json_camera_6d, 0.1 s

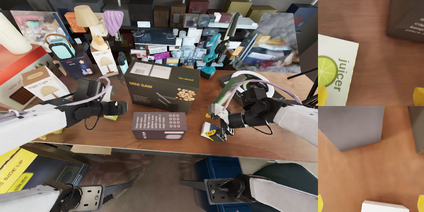R 220 82 493, -66 25 71, 27 -80 54, 83. L -213 7 546, 18 -2 98, 98 -3 -18, 81. Camera 562, 2 -55 -84
{"right": {"position": [0.220, 0.082, 0.493], "rotation": [-0.699, -0.551, -0.456, 0.275, -0.795, 0.540], "gripper": 0.083}, "left": {"position": [-0.213, 0.007, 0.546], "rotation": [-0.032, -0.999, -0.014, 0.984, -0.029, -0.176], "gripper": 0.081}}

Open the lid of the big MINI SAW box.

{"right": {"position": [0.187, 0.061, 0.467], "rotation": [-0.621, -0.550, -0.559, 0.228, -0.809, 0.542], "gripper": 0.084}, "left": {"position": [-0.191, -0.020, 0.521], "rotation": [-0.241, -0.970, -0.032, 0.953, -0.231, -0.197], "gripper": 0.081}}
